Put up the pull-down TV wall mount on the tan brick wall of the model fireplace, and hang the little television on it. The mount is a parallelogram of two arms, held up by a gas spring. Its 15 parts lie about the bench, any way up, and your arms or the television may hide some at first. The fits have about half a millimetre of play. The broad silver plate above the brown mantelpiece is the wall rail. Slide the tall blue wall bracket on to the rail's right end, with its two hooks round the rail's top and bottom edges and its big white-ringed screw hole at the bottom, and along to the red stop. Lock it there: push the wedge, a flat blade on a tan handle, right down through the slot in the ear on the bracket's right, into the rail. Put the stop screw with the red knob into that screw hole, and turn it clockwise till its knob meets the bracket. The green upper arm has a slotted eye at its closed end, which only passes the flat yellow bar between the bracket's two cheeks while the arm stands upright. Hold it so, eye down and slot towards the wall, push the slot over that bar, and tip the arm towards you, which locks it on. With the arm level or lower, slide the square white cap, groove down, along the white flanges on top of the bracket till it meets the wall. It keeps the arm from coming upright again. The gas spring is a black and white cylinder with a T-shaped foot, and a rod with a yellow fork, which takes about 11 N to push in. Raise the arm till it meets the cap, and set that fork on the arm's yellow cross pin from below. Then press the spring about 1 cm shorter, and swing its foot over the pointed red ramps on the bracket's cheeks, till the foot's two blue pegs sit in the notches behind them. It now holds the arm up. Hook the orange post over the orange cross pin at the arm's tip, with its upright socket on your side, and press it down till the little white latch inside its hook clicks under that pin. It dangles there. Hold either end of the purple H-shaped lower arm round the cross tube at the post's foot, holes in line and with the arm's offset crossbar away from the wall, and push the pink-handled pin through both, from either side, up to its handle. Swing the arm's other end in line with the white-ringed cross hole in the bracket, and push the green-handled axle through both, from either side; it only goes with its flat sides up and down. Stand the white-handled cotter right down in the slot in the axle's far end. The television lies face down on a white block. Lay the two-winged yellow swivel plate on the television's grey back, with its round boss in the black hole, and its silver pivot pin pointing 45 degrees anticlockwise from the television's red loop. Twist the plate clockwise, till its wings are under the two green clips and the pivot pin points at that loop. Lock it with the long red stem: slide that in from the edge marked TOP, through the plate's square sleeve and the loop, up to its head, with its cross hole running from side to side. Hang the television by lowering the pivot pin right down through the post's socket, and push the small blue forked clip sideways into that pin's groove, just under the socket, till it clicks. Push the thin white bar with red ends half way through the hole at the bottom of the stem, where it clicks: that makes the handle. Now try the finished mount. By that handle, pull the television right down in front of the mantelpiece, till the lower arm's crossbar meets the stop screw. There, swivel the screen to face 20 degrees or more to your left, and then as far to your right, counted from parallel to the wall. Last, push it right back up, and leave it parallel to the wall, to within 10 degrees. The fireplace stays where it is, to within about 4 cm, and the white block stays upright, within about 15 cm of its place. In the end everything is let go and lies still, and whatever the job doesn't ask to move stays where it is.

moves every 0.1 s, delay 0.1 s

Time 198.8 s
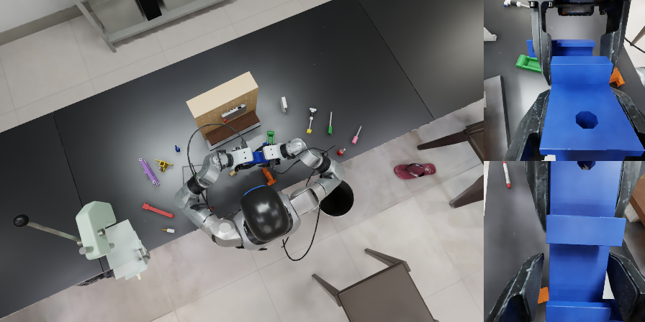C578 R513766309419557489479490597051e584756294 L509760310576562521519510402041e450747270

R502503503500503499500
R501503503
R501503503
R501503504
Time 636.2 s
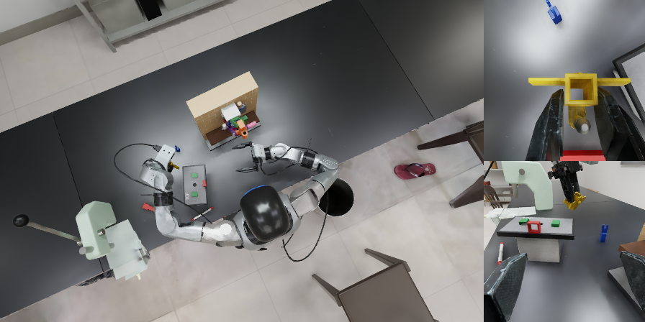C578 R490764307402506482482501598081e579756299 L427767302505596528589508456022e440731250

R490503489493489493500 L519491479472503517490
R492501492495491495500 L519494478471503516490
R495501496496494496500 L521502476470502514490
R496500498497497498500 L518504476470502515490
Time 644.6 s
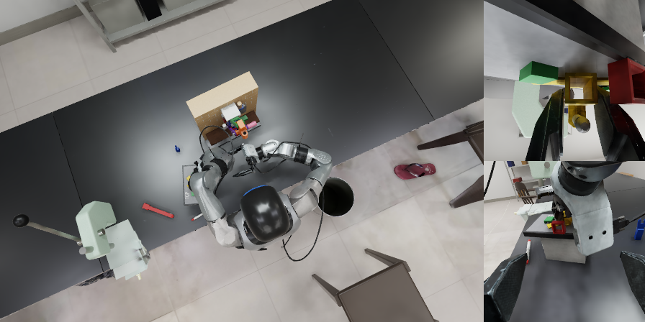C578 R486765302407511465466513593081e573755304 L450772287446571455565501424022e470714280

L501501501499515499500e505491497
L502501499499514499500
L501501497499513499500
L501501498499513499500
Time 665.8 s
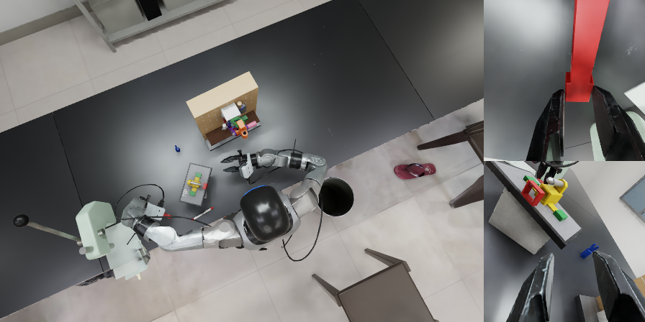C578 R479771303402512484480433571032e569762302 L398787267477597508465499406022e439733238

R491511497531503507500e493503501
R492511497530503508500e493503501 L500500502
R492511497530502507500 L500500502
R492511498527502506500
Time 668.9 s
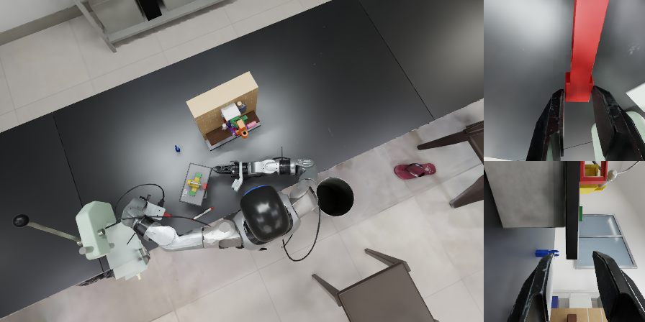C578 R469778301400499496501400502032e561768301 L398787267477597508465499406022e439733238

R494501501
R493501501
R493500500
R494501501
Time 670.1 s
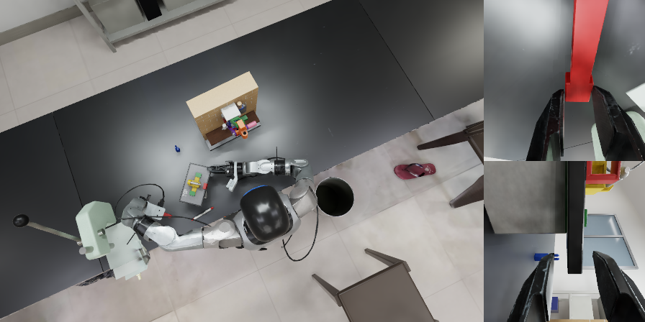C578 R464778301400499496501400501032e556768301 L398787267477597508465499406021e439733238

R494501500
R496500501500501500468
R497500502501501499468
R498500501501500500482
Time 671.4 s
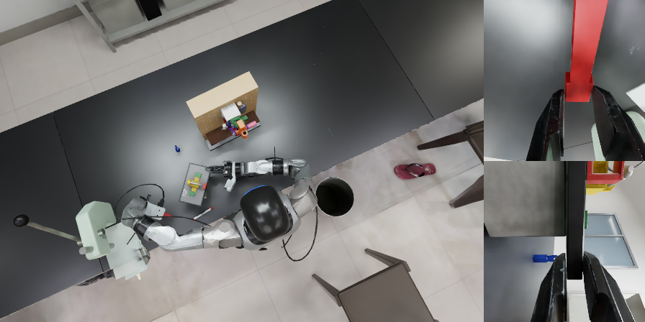C578 R462778301400499497501400501012e554769301 L398787267477597508465499406021e439733238

R502479500502501500490 L508468526509503502490
R504473502504502502490 L512460533511504502490
R510466503511505504490 L517454539514505502490
R516465502516508503490 L519452542515505501490
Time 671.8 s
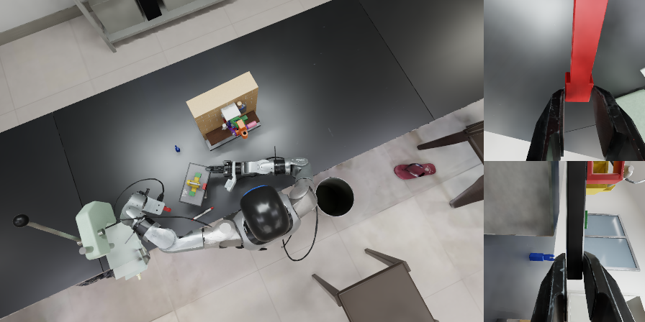C578 R463774301400503498497400498012e556767302 L400775275473595518462507408021e439730237

R513472501513506504490 L522451543516504500490
R505481500506503504490 L524452544517504499490
R510478503511505503490 L529455545518505498490
R519468504519509503490 L532456545518505497490
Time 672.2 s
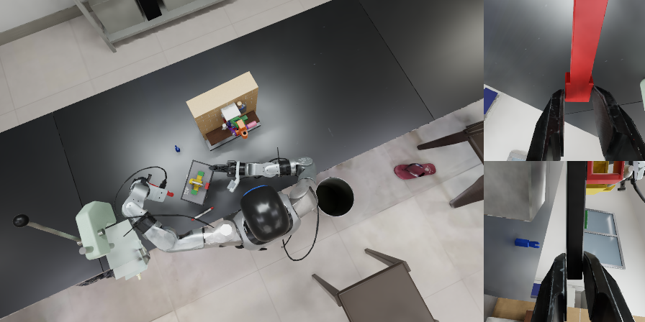C578 R467768301400504504496401485012e560766302 L407759289473589536458523412021e440727238

R523460502523510504490 L536463541517505495490
R521460501522509504490 L538468538516505494490
R518466501519508504490 L538478531514505494490
R516470502516507504490 L537482527512506494490
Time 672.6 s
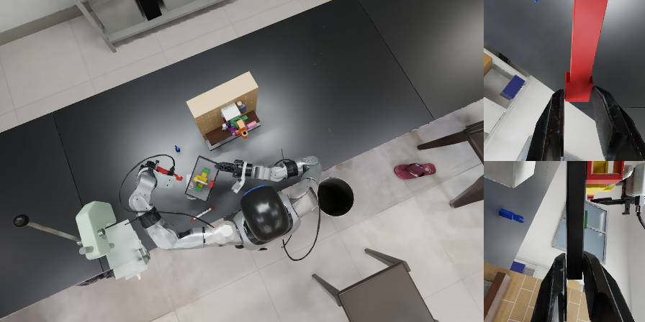C578 R474759302401502515492408463012e565764303 L417747302478582553456540420021e440726239

R512476502513506504490 L533489520510506494490
R510479502511505503490 L529494515508505495490
R507484501507503503490 L522498509505504496490
R505487501505502503490 L517499506504503497490
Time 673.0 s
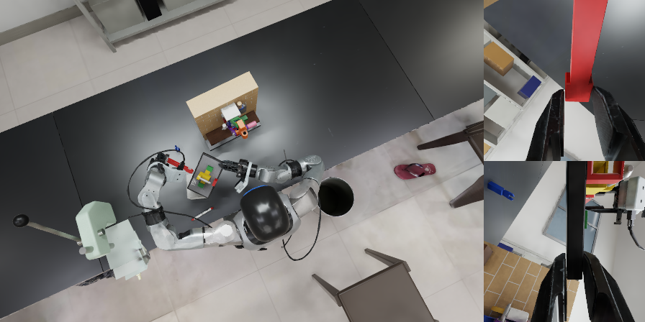C578 R478753303402500521490414451012e567762303 L427745308486578561454550426021e440726238

R503490501503501503490 L510498503503501498490
R502492501502501503490 L506498502
R501493501502500503490 L504497502
R501493501502500503490 L503497502
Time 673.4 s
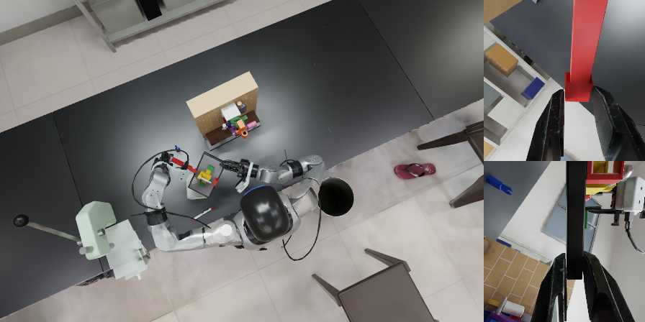C578 R479752303402499522489415449012e567762303 L430745309487577563454551428021e440726237

R501493501502500503490 L503497501
R501493500502500503490 L503497501
R501493500501500503490 L503497501
R501493500501500503490 L503497502
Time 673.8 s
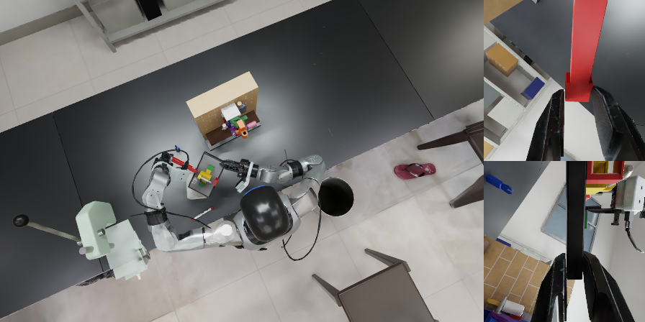C578 R479752303402499522489415449012e567762303 L430745309487577563454552428021e440726237

R501494500501500503490 L503497502
R501494501501500503490 L502497501
R501494501502500503490 L502498501
R500494501502500503490 L502498501
R500494501 L502498501
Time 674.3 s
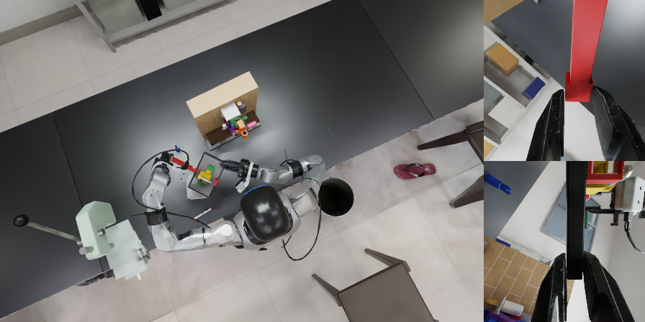C578 R479752303402499522490415448012e568762303 L430745309487576563454552428021e440726237

R501494501 L502498501
R501494501 L502498501
R501494501 L502498501
R500494500
R500494500
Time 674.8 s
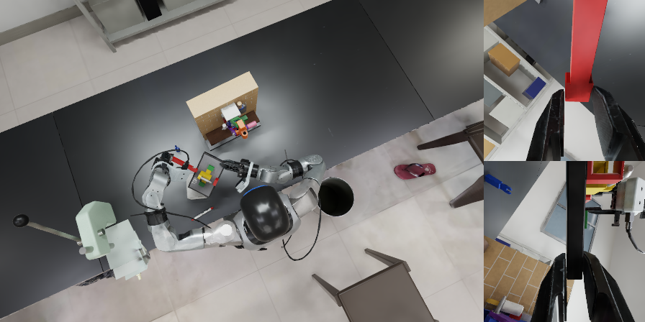C578 R479752303402499522489415448012e568762303 L431744309488576564454553429021e440726237

R501494501
R501495501
R501495501
R500494500
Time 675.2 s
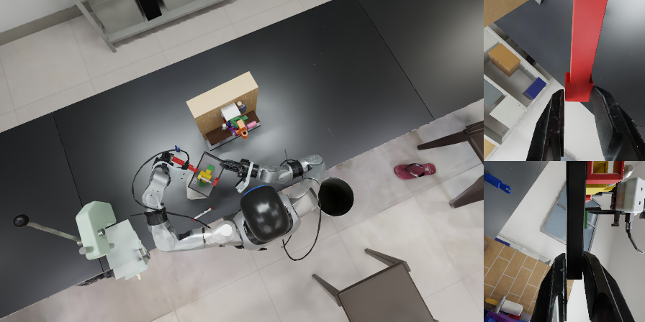C578 R479752303402499522489415448012e568762303 L431744309488576564454553429021e440726237

R500494500
R500495501 L499502499
R501495501 L499504499499501499490
R501495501 L499505498
R501495501 L499506497
R501494501 L499507497499500499490
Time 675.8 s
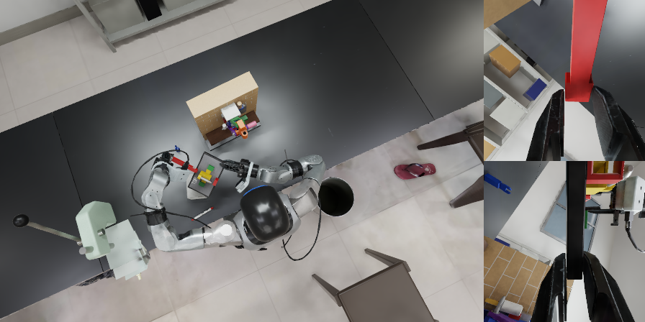C578 R479752303402498522490415448012e567762303 L431745309489576564454553429021e440726237

R501495501 L499507497498500498490
R500495501 L499506498
R500494500 L499505498
R500495500 L499504499
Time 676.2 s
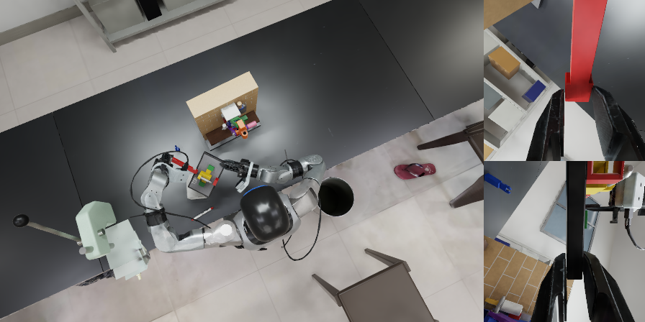C578 R479752303402498522490415448012e568762303 L431746309491577563454553429021e440726237

R501495501 L499503499
R501495501 L499502499
R501495501 L500503499
R500494501 L500502499
R500495500 L500502499
R501495500 L499502499
R501495501 L499502499
R501495501 L499502499
R501495501 L499503499
R500495501 L499502499
R500494500 L499502499
R500495501 L499503499
R501495501 L499502499
R501495501 L499502499
R501495501 L499503499
R500494500 L499502499
R500494500 L500502499
R501495501 L500502499
R501495501 L500502499
R501495501 L499502499
R500494500 L499502499
R500494500 L499502499
R501495500 L499502499
R501495501 L499502499
R501494501
R501494501
R500494500
R500494500
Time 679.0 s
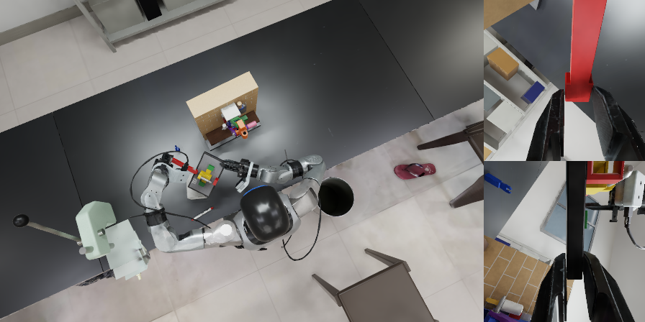C578 R479752303403499522489415448012e568762303 L430747308491577563455553428021e440727237

R500494500
R501495500
R501495501
R501495500 L501500500500499501490
R500495500 L501501500
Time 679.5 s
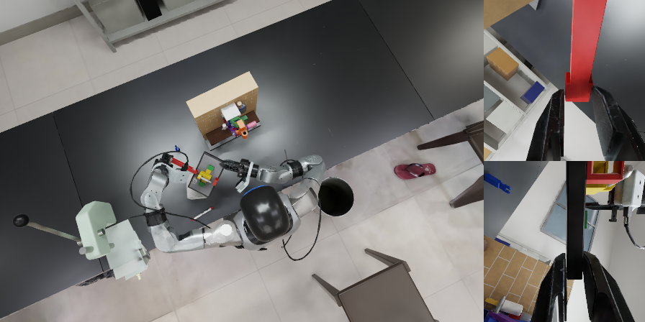C578 R479752303402499522490415448012e567762303 L430747308491578562455553428021e440727237

R500494500
R500494500
R501495501
R501495501
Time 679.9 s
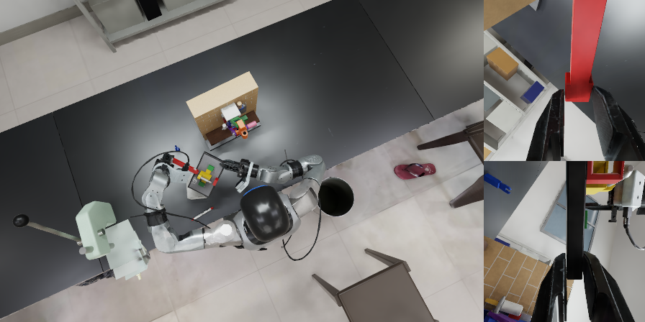C578 R479752303402498522490415448012e567762303 L431747308491578562455553428021e440727236

R501495500
R500495500
R500494500
R500494500
R501495501
R501495500
R500494500 L502500500
R500494500 L504501499
R500494500 L504501499
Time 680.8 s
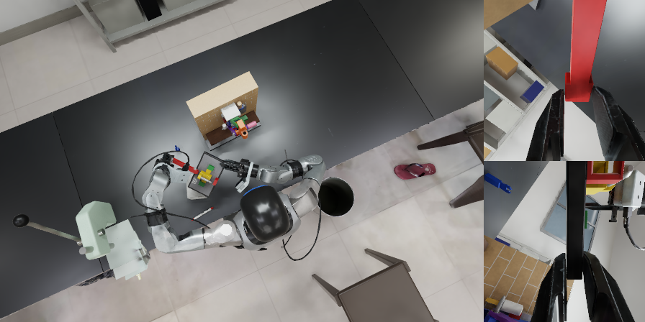C578 R479752303402499522490415448012e568762303 L431747308490578562455552428022e440726236

R501495500 L504501498
R501495500 L505500499
R500495500 L506500498
R500495500 L505500499
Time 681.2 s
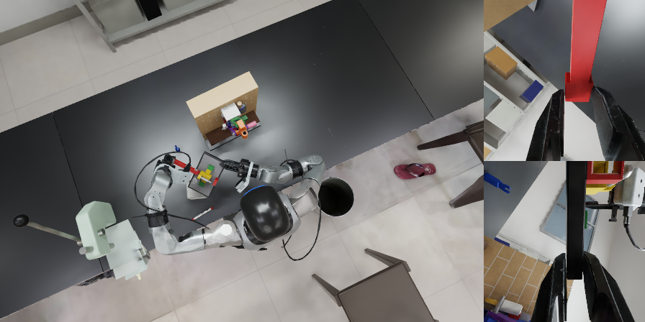C578 R479752303402498522490415448012e567762303 L432748307489578562455552427022e440726235

R501496500 L505500499
R501496501 L507500499
R501495501 L508501498
R500495501 L509501498
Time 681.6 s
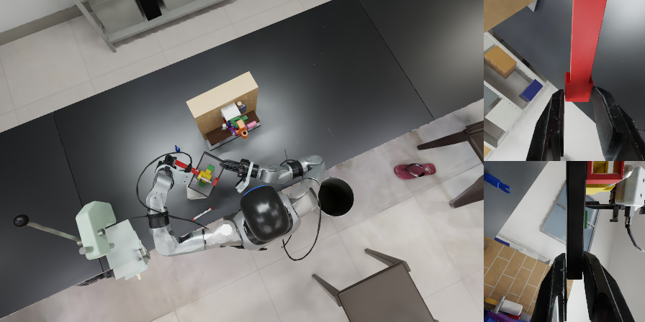C578 R479752303402498522490415448012e568762303 L433748307488577562455552427022e440726234

R500495500 L509501499
R500495500 L507500500
R500494500 L507500500
R500494500 L507501499
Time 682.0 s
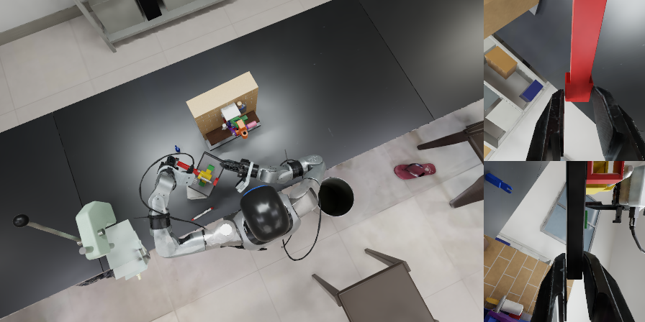C578 R479752303403499522489415448012e568762303 L435748306488577562455552427022e441726233

R500494500 L507501498
R500494500 L507501498
R500494500 L508501498
R500494500 L506500499
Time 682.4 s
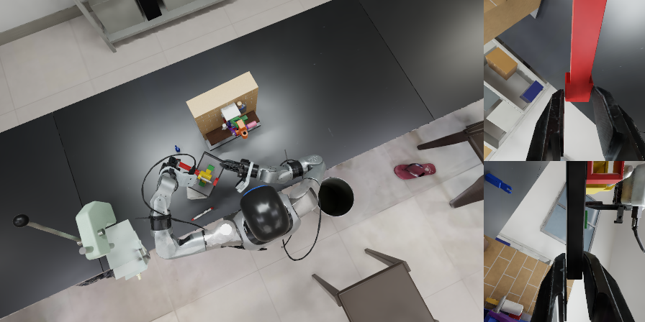C578 R479752303402499522489415448012e568762303 L436748305489577562455552427022e441726232

R500494500 L506500499
R500494500 L506500499
R501494500 L507501499
R501495501 L507501499
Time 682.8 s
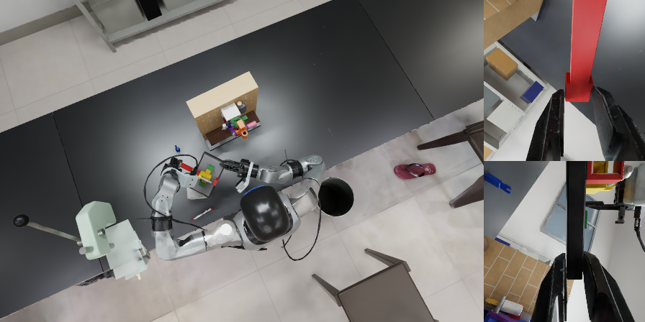C578 R479752303402499522489415448012e568762303 L438749304489577562455552427022e441725231

R500495500 L508501498
R500495500 L506501499
R500496500 L506501499
R500496501 L506501498500501500490
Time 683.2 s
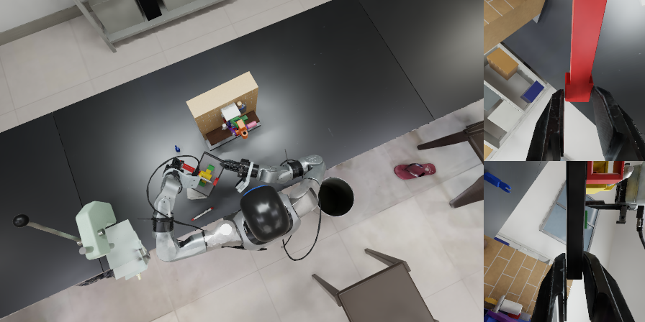C578 R479752303402498522490416448012e568762303 L439749304489577563455552428022e442725230

R500496500 L508502498
R500496500 L508502498
R500496501 L508502498
R501496501 L505502498
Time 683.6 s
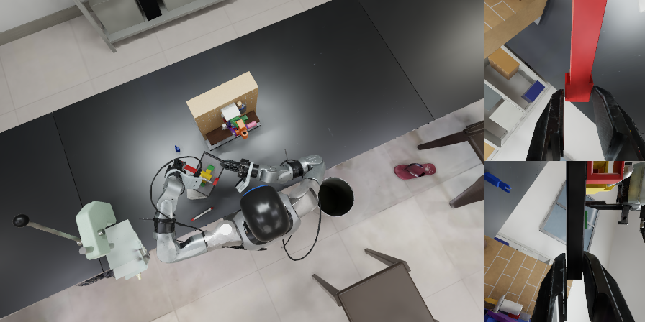C578 R479752303402498522490416447012e568762303 L441749303488577563454552428022e442725229

R500496500 L505502498
R500496500 L506502498
R500496500 L507502498
R501496501 L507502497
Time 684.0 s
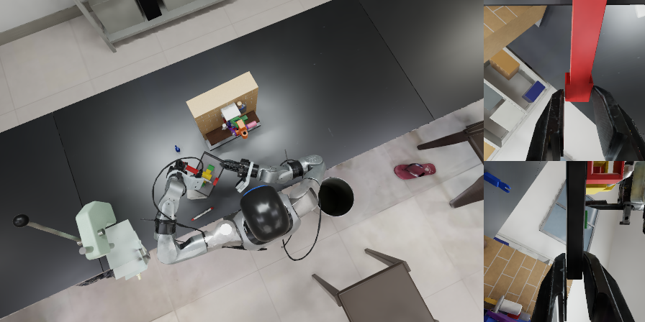C578 R479752303402498522490416447012e568762303 L442749303488577563454552428022e442725228

R500496500 L507502497
R500496500 L505502498
R500497500 L505503499
R500497500 L505502498
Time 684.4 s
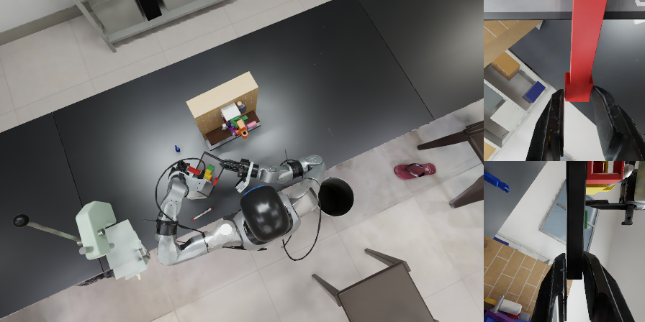C578 R479752303402498522490415447012e568762303 L444749302488577563454552428022e443724227

R500496500 L506502497
R501497500 L507503497
R501497500 L507503498
R500497500 L505503498
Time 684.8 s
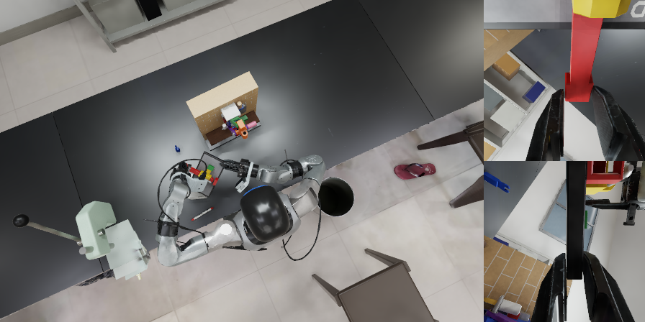C578 R479752303402498522490415447012e568762303 L445749301488577563454552428022e443724227

R500496500 L505502498
R500496500 L506502498
R500497500 L507503498
R500496500 L506502497
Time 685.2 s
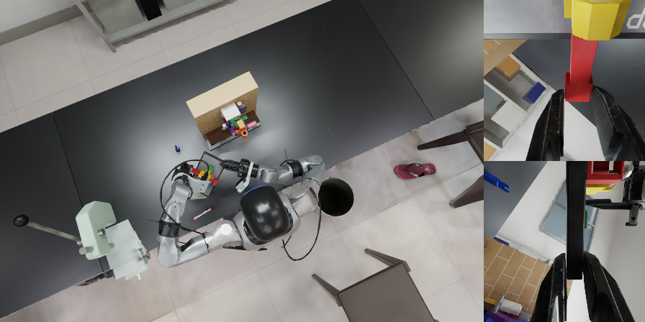C578 R479752303403498522490415448012e568762303 L447750300488577563454552428022e443724226

R500496500 L506502497
R500496500 L505502498
R500497500 L505502498
R500497500 L506502498
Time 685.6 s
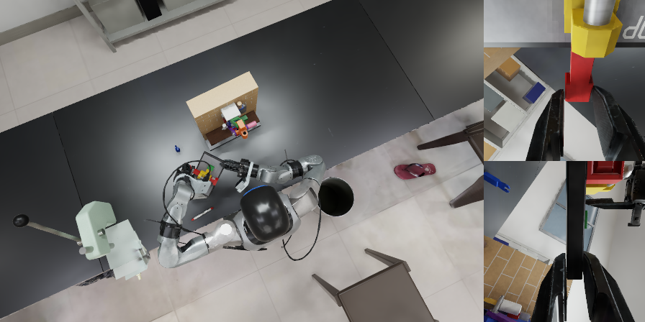C578 R479752303403498522490415448012e568762303 L448750300488577563454552428022e443724225

R500496500 L506502497
R500497500 L506502497
R500497500 L506502497
R501497500 L505502498
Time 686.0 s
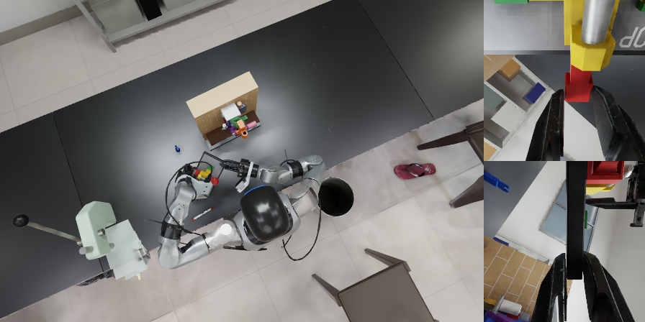C578 R479752303402498522490415448012e568762303 L449750299488577563454552428022e444723225

R501497500 L505502498
R500497500 L506502498
R500497500 L506502498
R500497500 L506503497
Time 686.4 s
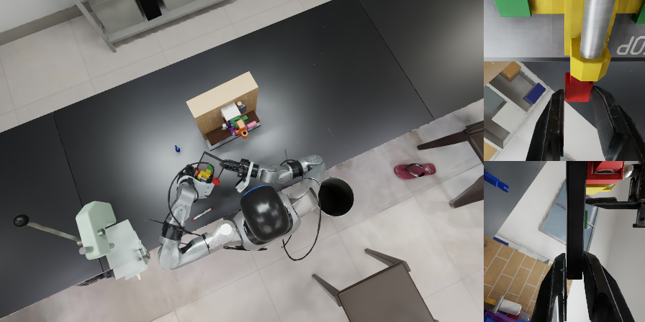C578 R479752303402498522490415447012e568762303 L451750298489577563454552428022e444723224

R501497500 L506502497
R501497500 L505502498
R500497500 L505502498
R500497500 L505502498
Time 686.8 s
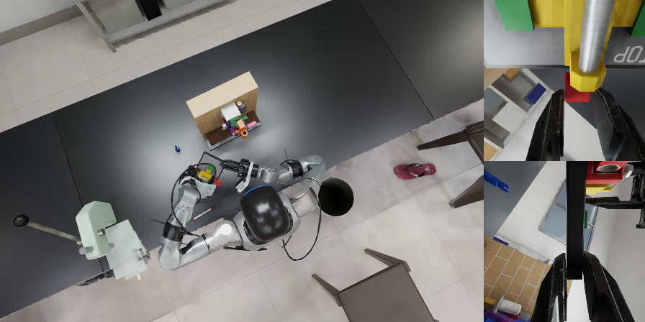C578 R479751303402497522490415447012e568762303 L452750298489577563454552428022e444723224

R500497500 L506503497
R500497500 L506503497
R500497500 L506503497
R501497500 L504502498
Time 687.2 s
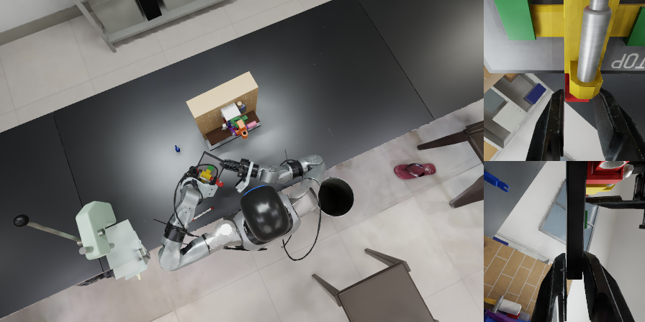C578 R479751303403497522490415447012e568762303 L454751297488576563454553428022e444723223

R501497500 L504502498
R500497500 L505503498
R500498500 L506503497
R500498500 L506503497
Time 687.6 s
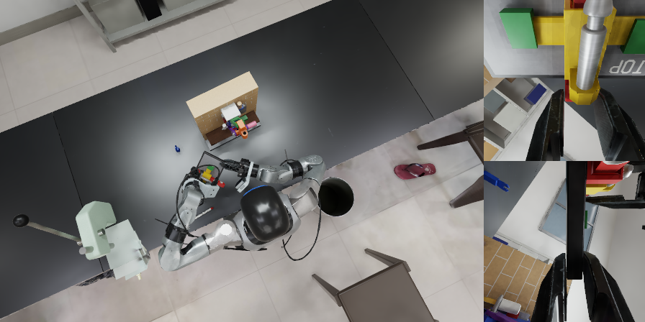C578 R479751303403497522490416447012e568762303 L455751296488576564454553428022e444723223

R500498500 L506503497
L504503498
L502503498
L501503499
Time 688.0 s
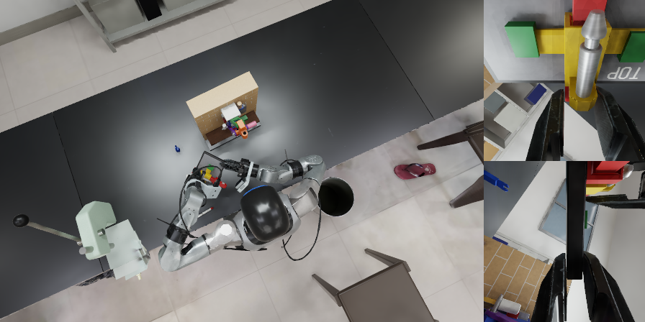C578 R479751303403497522491416447012e568762303 L457751296488576564454553428022e445723223

L501503499
L501503499
L501503499
L501503499
L501503499
L501503499
L501503499
L501503499
L501503499
L501503499
L500502500
L500502500
L500502499
